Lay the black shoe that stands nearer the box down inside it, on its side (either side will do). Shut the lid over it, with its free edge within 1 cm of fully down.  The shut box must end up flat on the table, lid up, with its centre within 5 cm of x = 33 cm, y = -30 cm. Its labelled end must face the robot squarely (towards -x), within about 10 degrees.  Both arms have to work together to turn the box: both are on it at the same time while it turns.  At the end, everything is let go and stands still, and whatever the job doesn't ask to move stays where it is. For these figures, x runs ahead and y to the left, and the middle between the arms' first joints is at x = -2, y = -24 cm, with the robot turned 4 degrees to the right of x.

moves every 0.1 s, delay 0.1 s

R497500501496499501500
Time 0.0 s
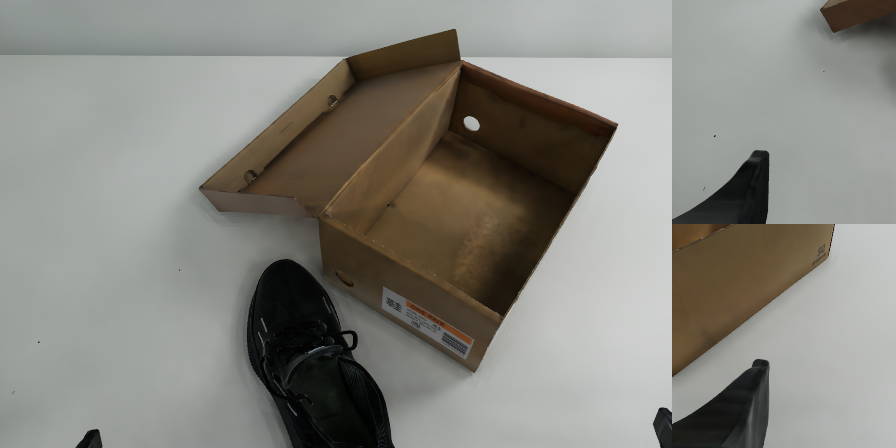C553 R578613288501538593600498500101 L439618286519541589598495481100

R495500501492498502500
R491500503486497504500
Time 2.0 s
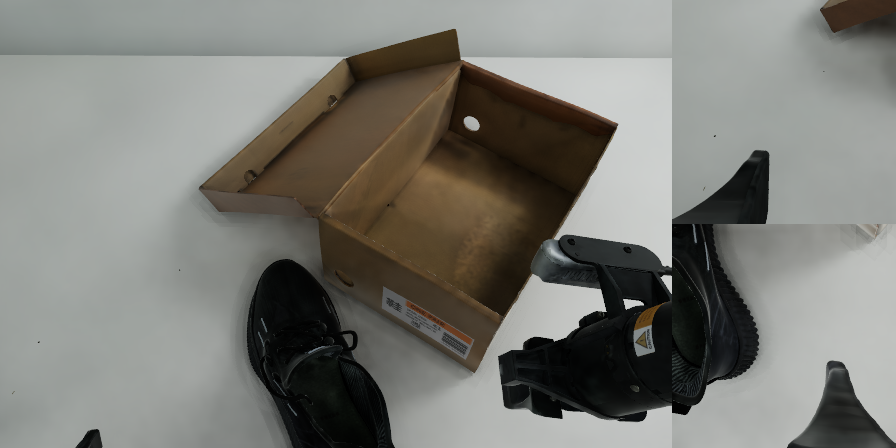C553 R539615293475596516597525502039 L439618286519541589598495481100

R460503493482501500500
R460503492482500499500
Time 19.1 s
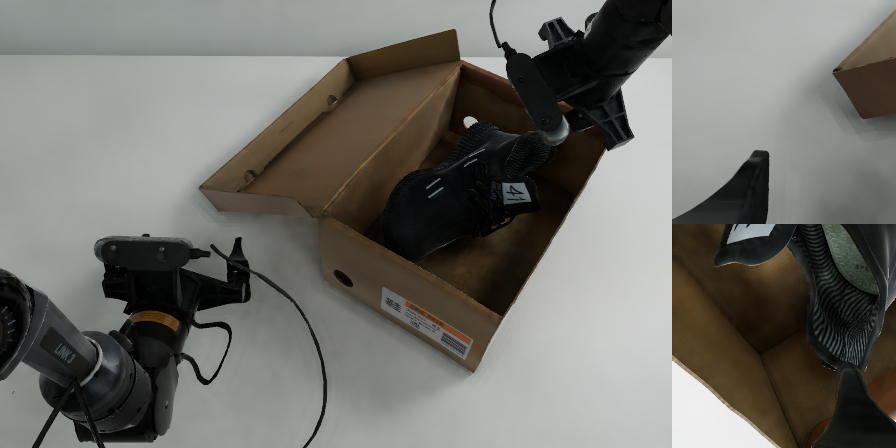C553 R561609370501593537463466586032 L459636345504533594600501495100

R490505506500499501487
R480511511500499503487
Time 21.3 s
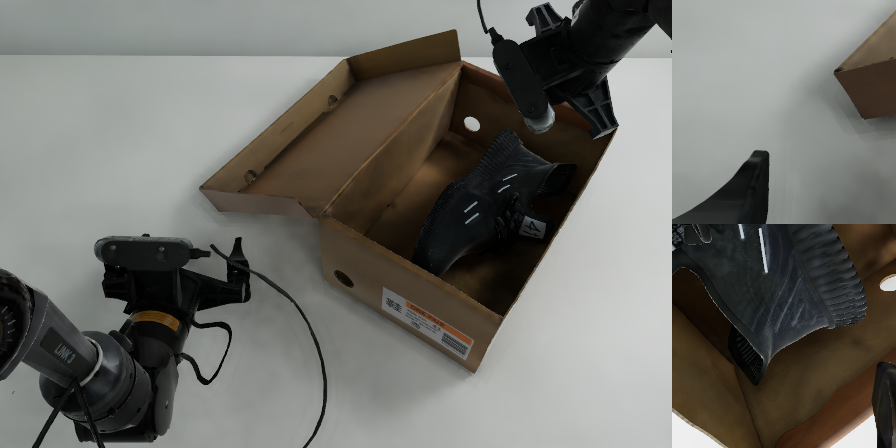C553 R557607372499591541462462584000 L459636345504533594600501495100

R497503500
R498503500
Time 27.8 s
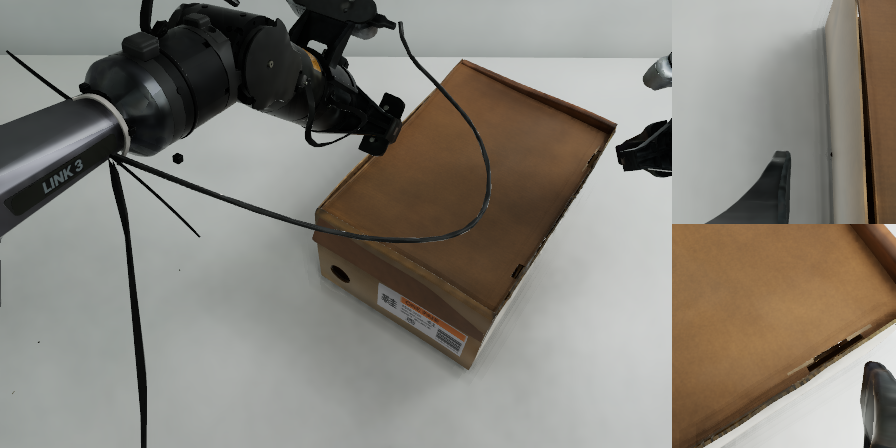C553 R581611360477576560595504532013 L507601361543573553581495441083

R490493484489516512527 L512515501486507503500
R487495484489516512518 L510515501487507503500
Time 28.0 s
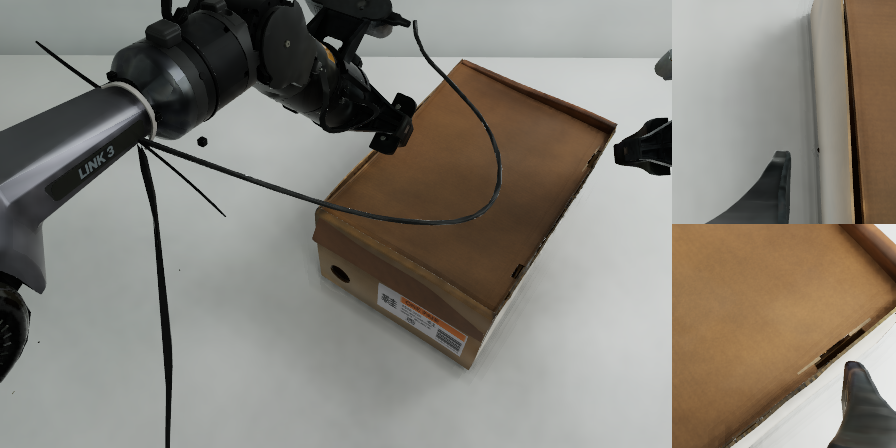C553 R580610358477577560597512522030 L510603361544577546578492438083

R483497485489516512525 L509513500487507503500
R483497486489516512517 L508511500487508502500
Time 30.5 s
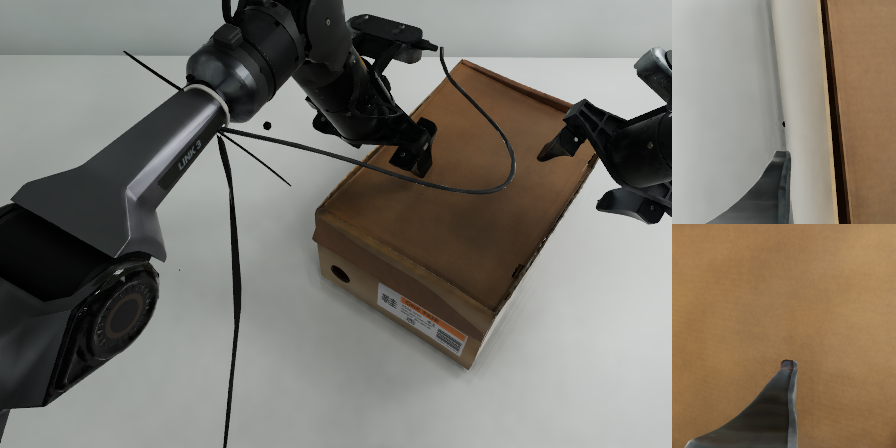C553 R564613351477585548578546457078 L516614360544587522572482433083

hold
hold
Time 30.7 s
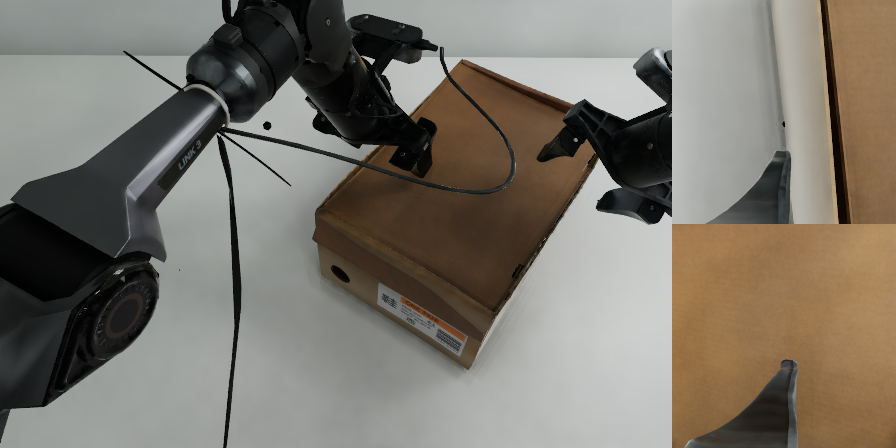C553 R564613351477585548578546457078 L516614360544587522572482433083

R495502503 L505503497499501500500
R491503507499500501500 L509505495
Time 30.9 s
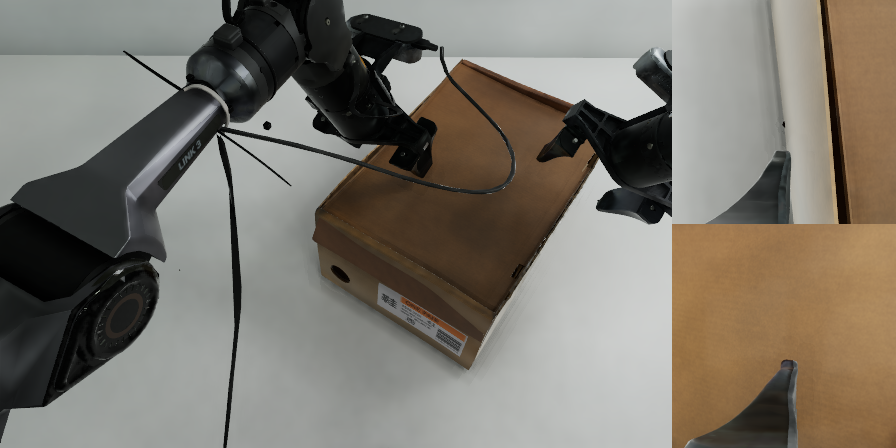C553 R564613351477585548578545457078 L516614360544587523572482433083

R488504510 L513507493498502500500
R487502513500502503500 L517507490
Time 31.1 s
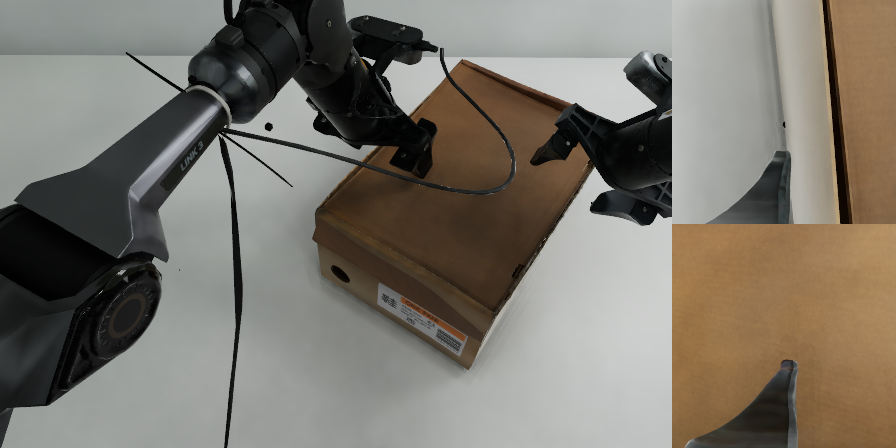C553 R562614352476585547579545458078 L517615360544587522572481433083

R486501513500503503500 L517506489
R486500513500503503500 L514505490499502500500
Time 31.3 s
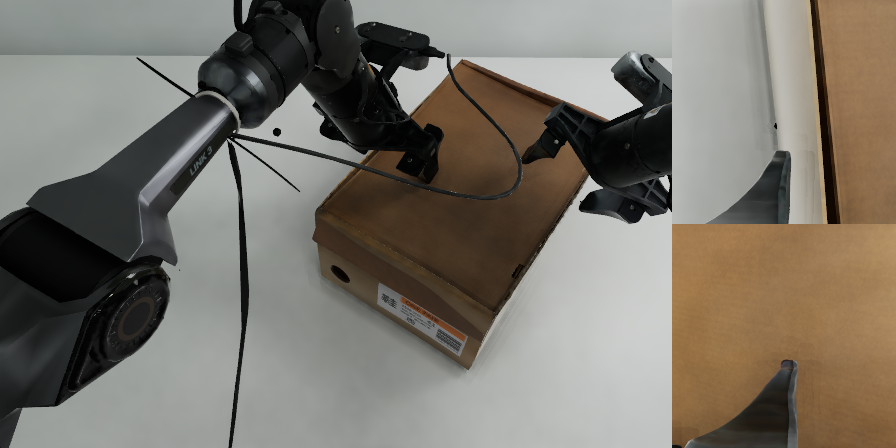C553 R560616353476585546578545457078 L519616359544587521571480433083

R489499506501500501500 L508503486497500500500
R491498498502496499500 L506502480495497500500
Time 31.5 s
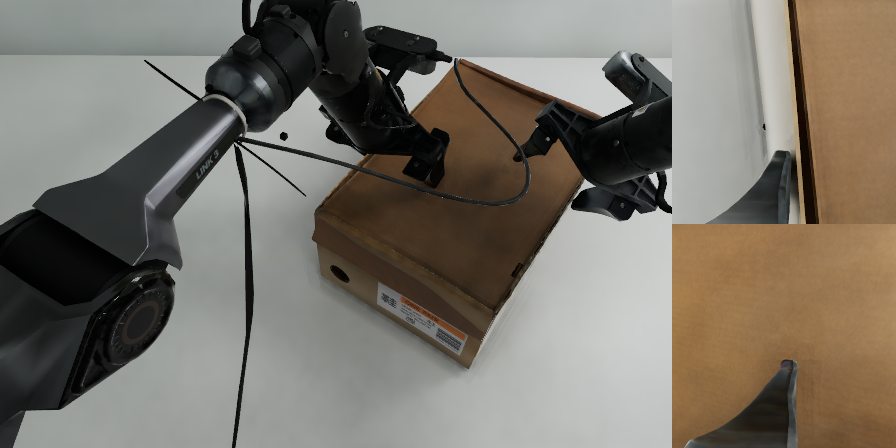C553 R559616354476586546578545456078 L520616359544588520571480433083

R490498491503492498500 L505502470495495498500
R490498485503489498500 L506500463495493496500
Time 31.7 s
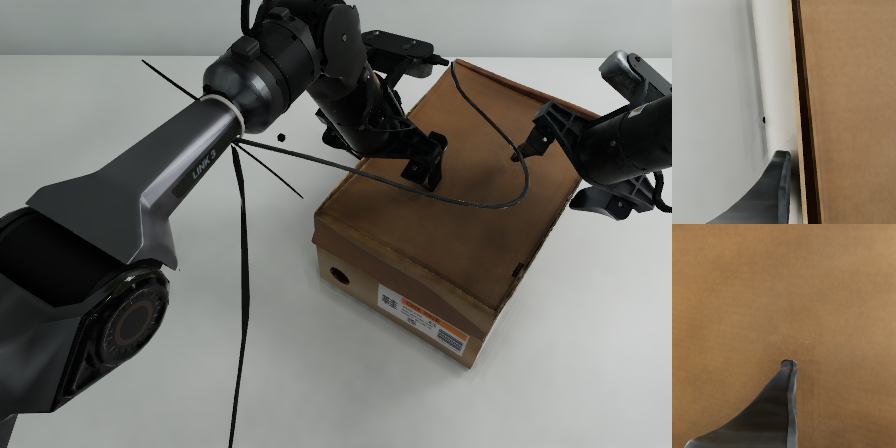C553 R559617354476586546579544458078 L518617357542588520573479435083

R488496482503487498500 L506499458496492493500
R486495481504487498500 L505497456495491492500
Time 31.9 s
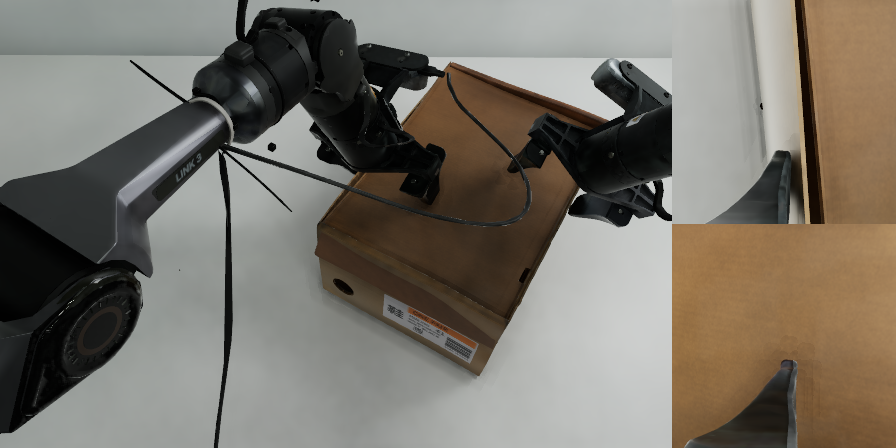C553 R558618352476586545583542464078 L517618352542589520576477439083

R482495481504486498500 L503496454495489491500
R479495481504485498500 L501496454494488490500
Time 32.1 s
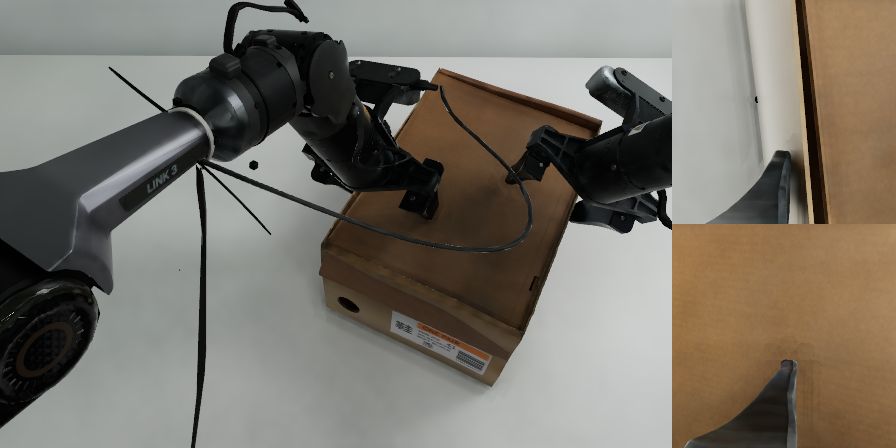C553 R557618349474586544587541471078 L516618346543588520579474444083

R474495480503484498500 L498496453494487491500
R470495480503483499500 L496496454493487492500
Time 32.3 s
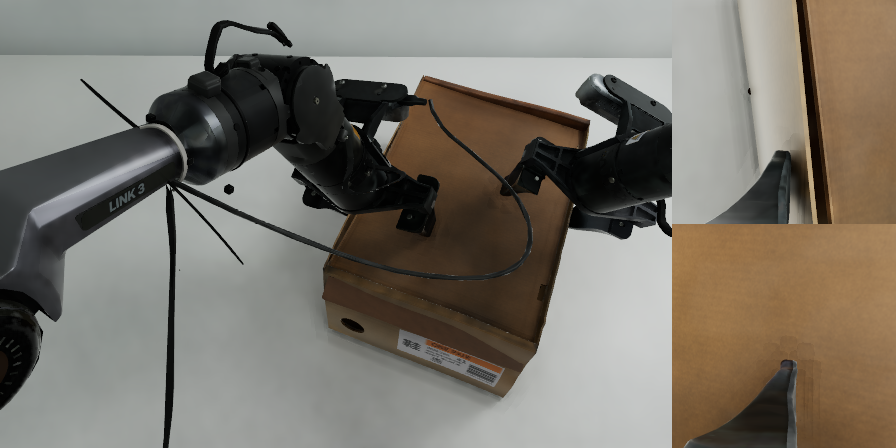C553 R554618346473586544590539479079 L514617339545587521582469451083

R465495479503483499500 L493496455493486492500
R462495479502483500500 L490496456493486493500
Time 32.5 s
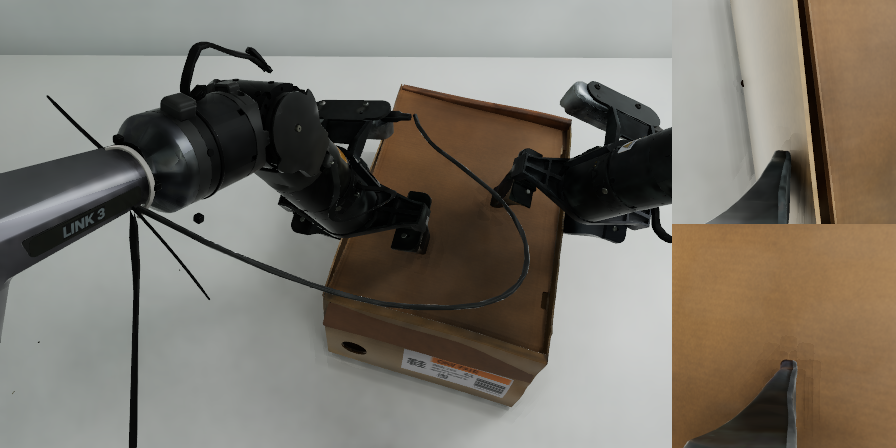C553 R551618343471586542592537488079 L512617332546586521584465459083

R459495478502484501500 L488496459493486493500
R457495477501484501500 L487496461494486493500
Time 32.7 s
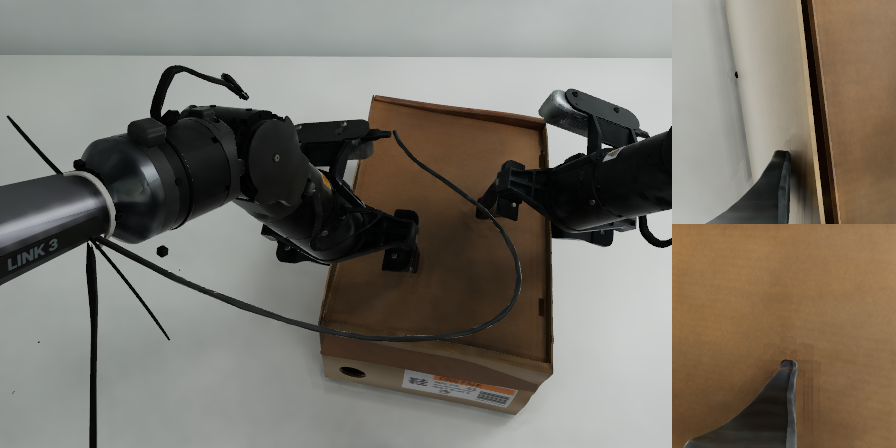C553 R546618341469586541594535498079 L508617326546586521587462468083

R457495476500485502500 L486496464495487494500
R458495476499486502500 L486496466495488494500
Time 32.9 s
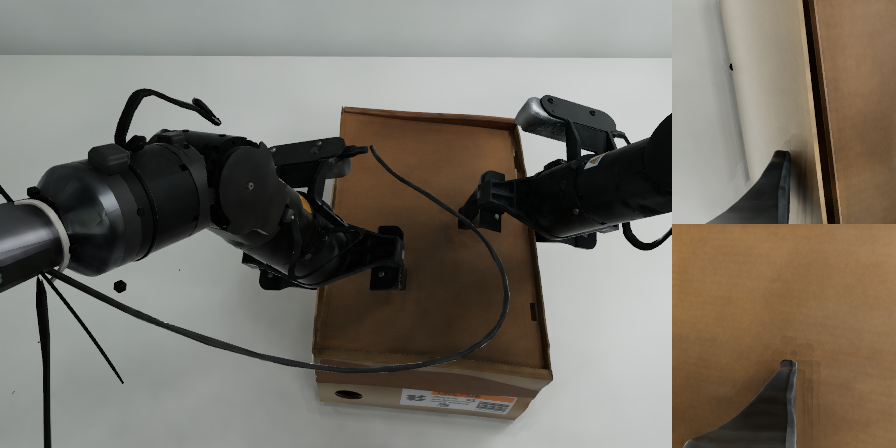C553 R541618339467585540594534506079 L505617320546586522588459477083

R461496477499488502500 L487496470496490495500
R464496477498489503500 L489497474497492495500
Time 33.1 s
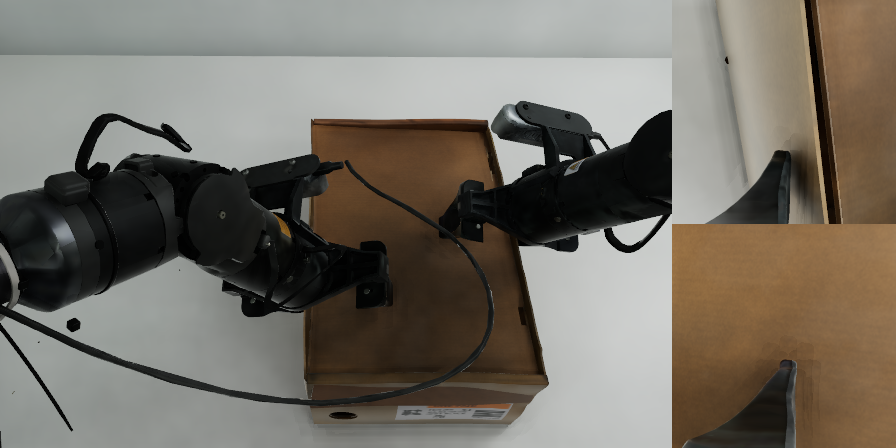C553 R536618336464585538593533513079 L501617314546586522589457485083

R474496482498493503500 L495497484499495496500
R482496486498496503500 L501497492501498497500
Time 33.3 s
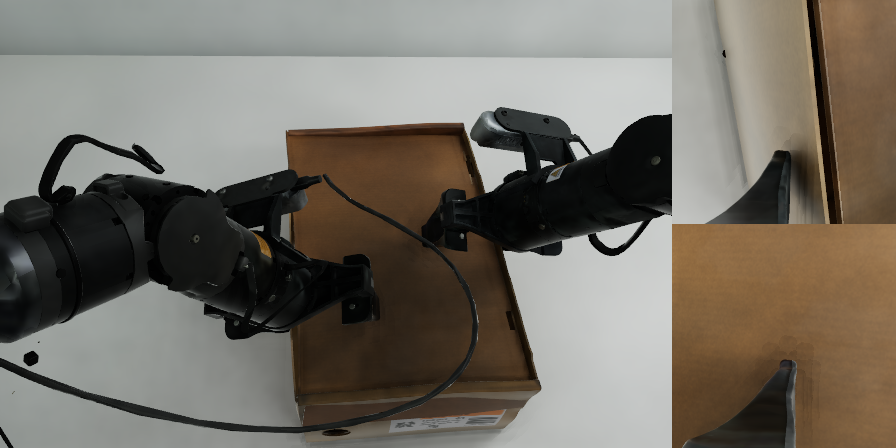C553 R532618334462585536593533518079 L498617311545586522589456491083

R494497489498498502500 L499496496502499498500
R501497490 L494497496503500498500
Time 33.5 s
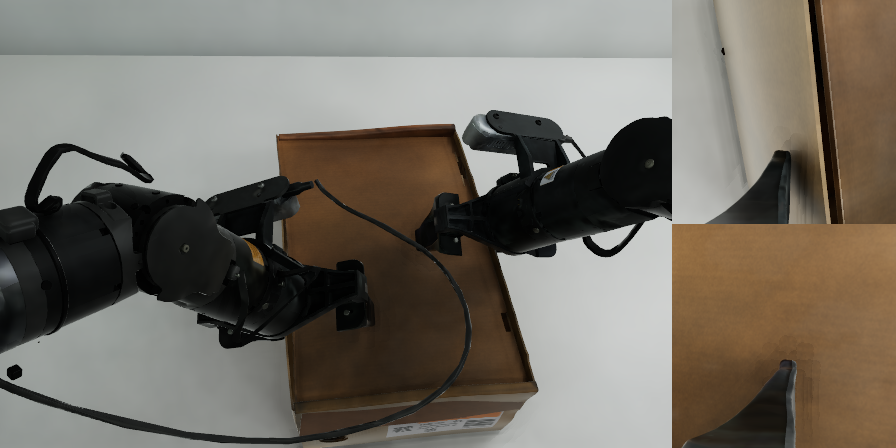C553 R531618334462585536592533519079 L497617310546586522589455492083

R510491493499500502500 L488491498504500498500
R517486496499501502500 L481487500505499499500
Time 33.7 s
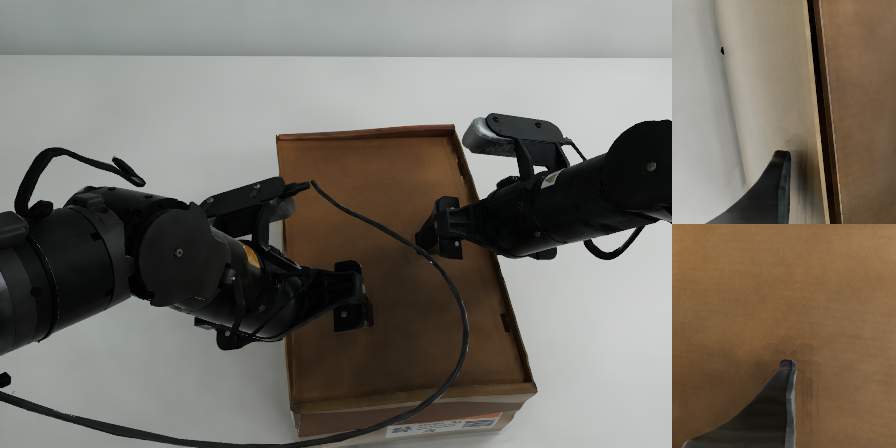C553 R531618333461585536592533521079 L497616309546586523589454492083

R524469497 L475473499503500500500
R527456497 L471462495
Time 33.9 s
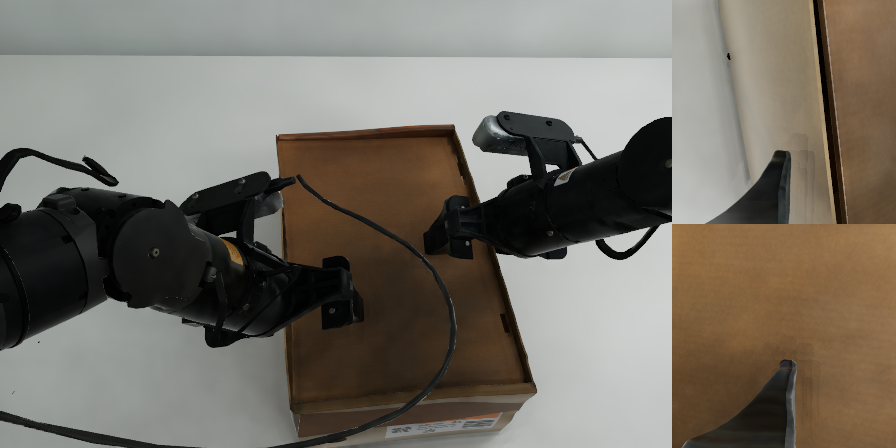C553 R533616332461585536592533520079 L494613310547584525588453492083

R532446498499500501500 L465454492
R537444499 L461450493
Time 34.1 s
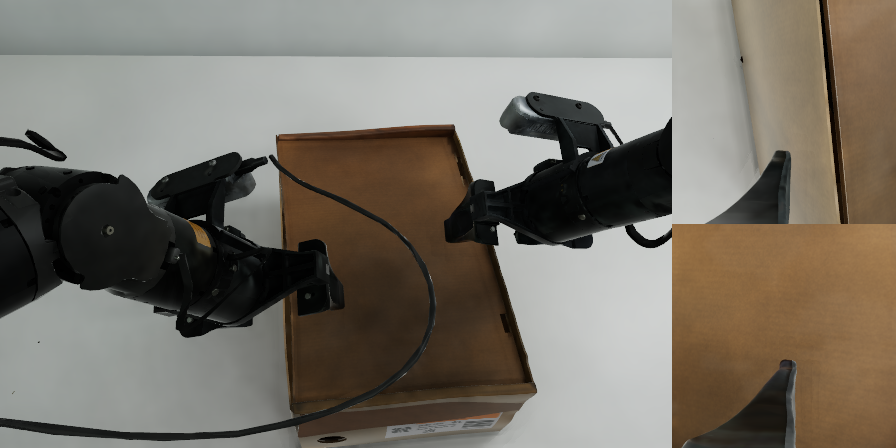C553 R537609332460585535592535520079 L489607309547585525588453493083

R528462499 L473466496501502501500
R515479497 L486483496
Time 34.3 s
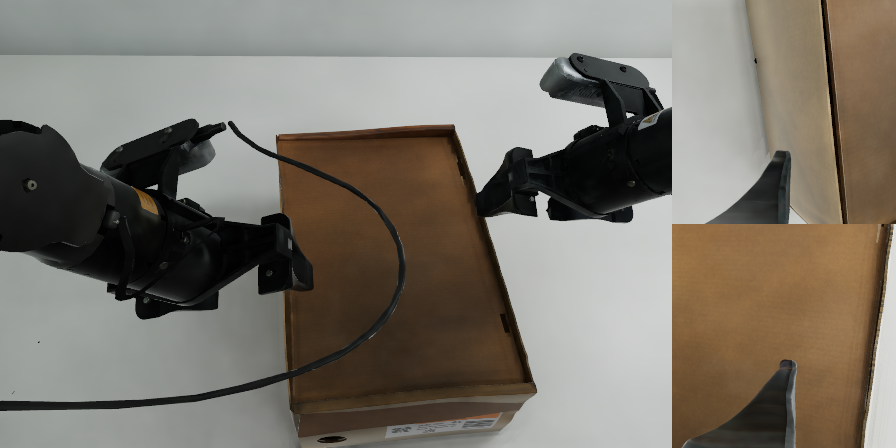C553 R543601333461585536592534519079 L483599309546585526588454492083

R504491496 L497495496
R502494497 L500498497
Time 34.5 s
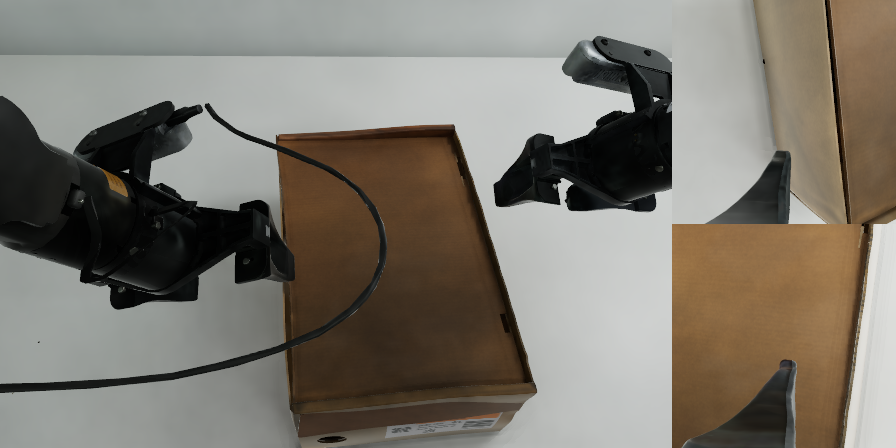C553 R545599332461585535592534520079 L481597308546585525589454492083

R502494498 L501497498
R502494498 L501497499
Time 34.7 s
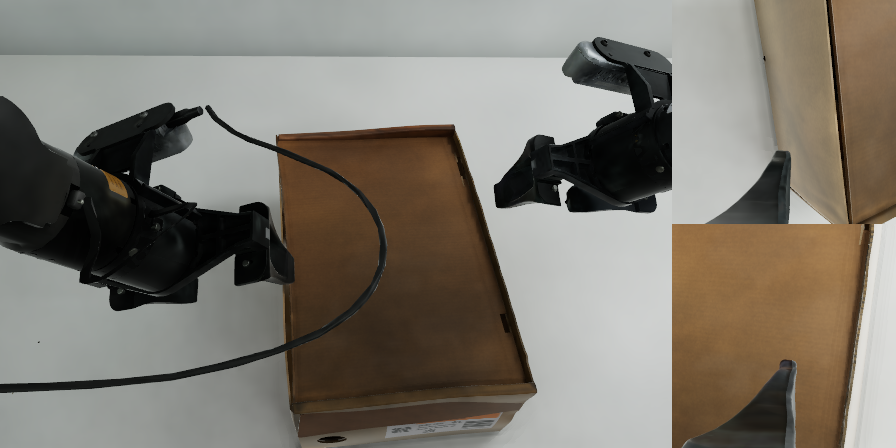C553 R545599332461585534592534520079 L481597308546585525589454492083

R502494499 L501498499
R501496500 L500498499
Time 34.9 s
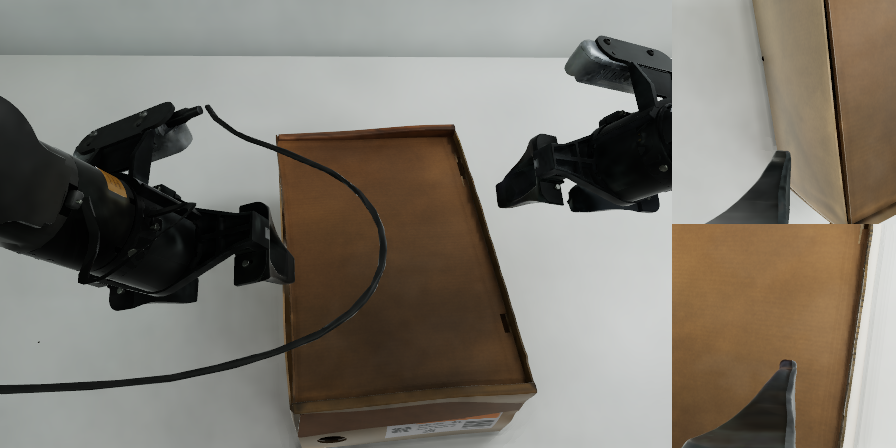C553 R546598332461585534592534520079 L481597308546585525589454491083

R500498500
hold
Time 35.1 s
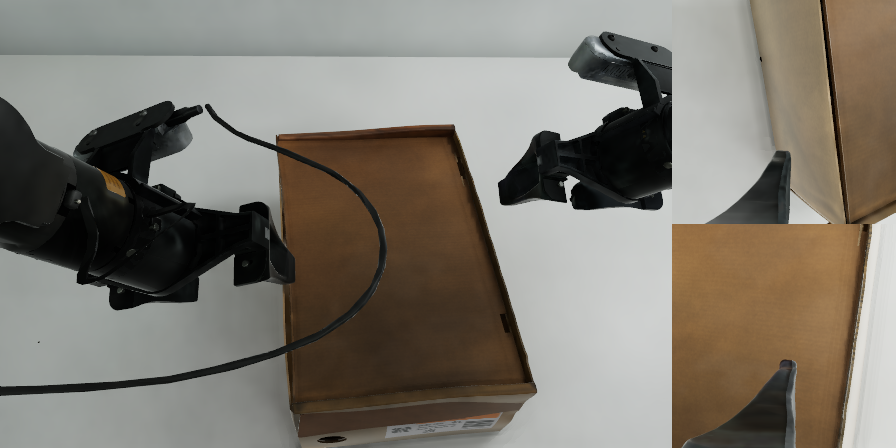C553 R546598332461585535592534520079 L481596308547585525588454491083

hold
hold
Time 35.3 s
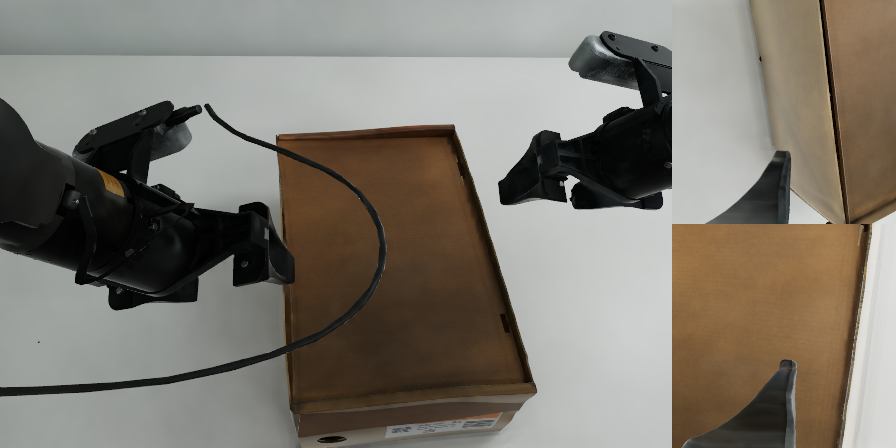C553 R546598332461585535592534520079 L481596308547585525588454491083

hold
hold
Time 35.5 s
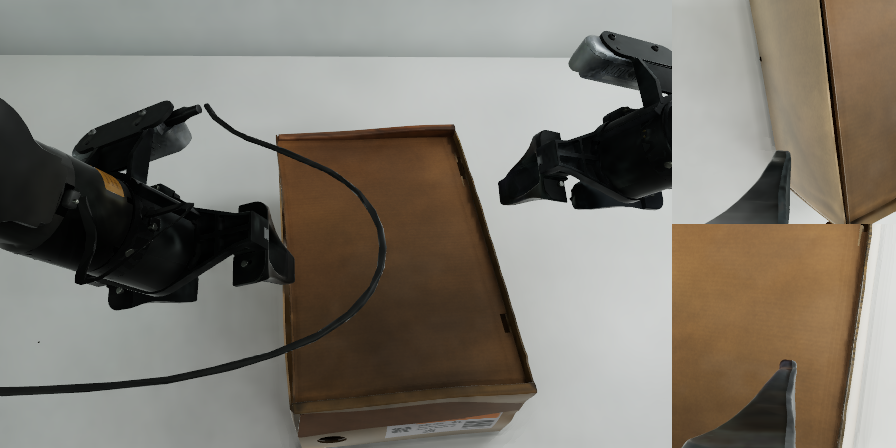C553 R546598332461585535592534520079 L481596308547585525588454491083

hold
hold
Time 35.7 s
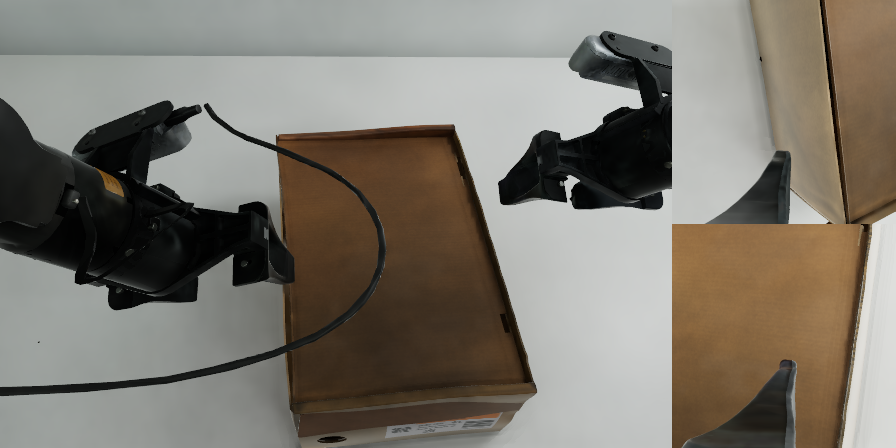C553 R546598332461585535592534520079 L481596308547585525588454491083

hold
hold
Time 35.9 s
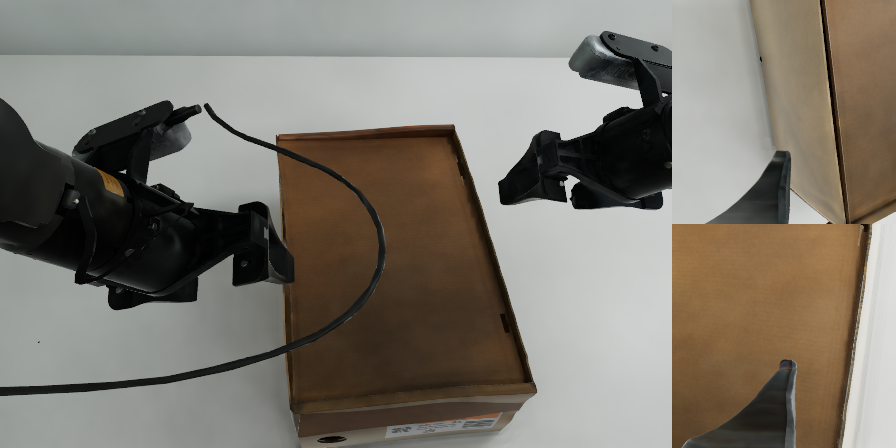C553 R546598332461585535592534520079 L481596308547585525588454491083

hold
hold
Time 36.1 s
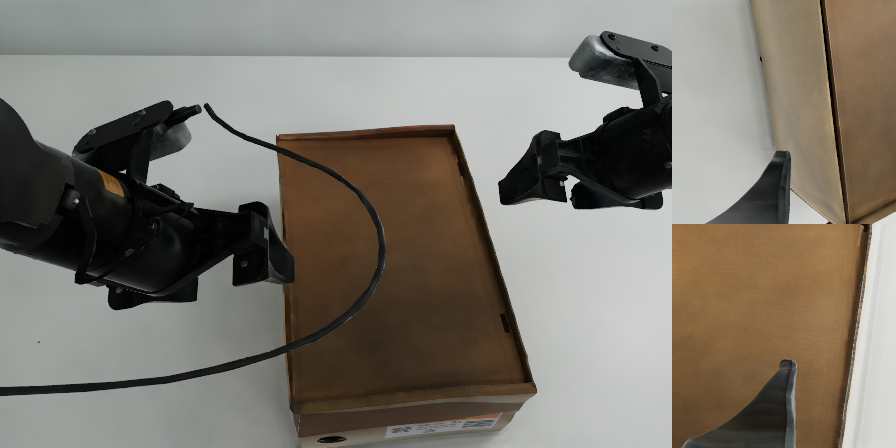C553 R546598332461585535592534520079 L481596308547585525588454491083

hold
hold
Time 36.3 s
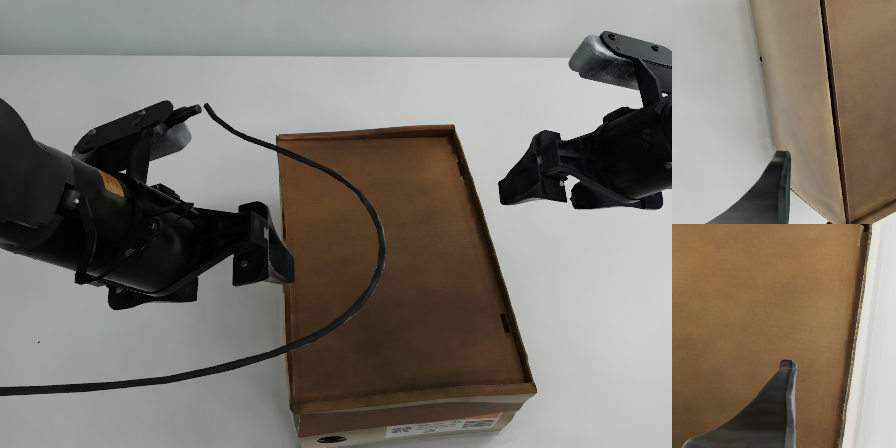C553 R546598332461585535592534520079 L481596308547585525588454491083

done
